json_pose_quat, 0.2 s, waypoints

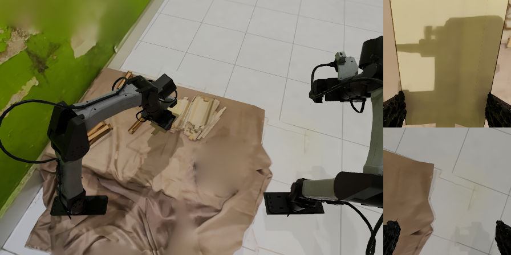R 275 -446 316, 48 -1 -88, 0 -100 2, 94. L 302 103 96, 8 -11 -99, -53 -84 5, 76. Camera -157 -8 875, 49 -1 -87, -1 -100 1
{"right": {"position": [0.275, -0.446, 0.316], "rotation": [0.008, 0.969, 0.004, 0.247], "gripper": 0.094}, "left": {"position": [0.302, 0.103, 0.096], "rotation": [0.042, 0.959, -0.277, 0.053], "gripper": 0.076}}

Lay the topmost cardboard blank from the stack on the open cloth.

{"left": {"position": [0.272, 0.121, 0.098], "rotation": [0.034, 0.942, -0.327, 0.066], "gripper": 0.073}}
